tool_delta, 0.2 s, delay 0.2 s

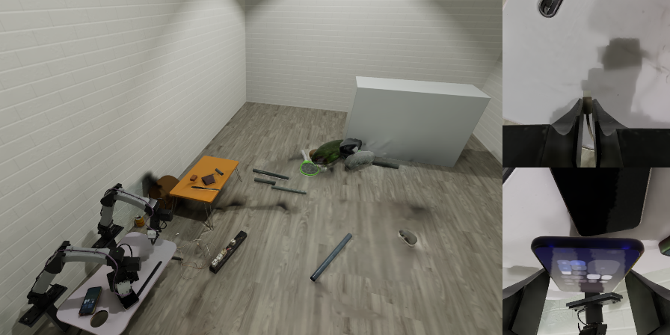R -701 1284 810, -14 99 8, -83 -7 -56, 82. L -609 1273 1041, -7 81 -58, -93 -26 -25, 9. Camera 1611, 0 56 83, 100 0 0

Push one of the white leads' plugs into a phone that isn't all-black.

R512498483512498523484 L540540523485496509491
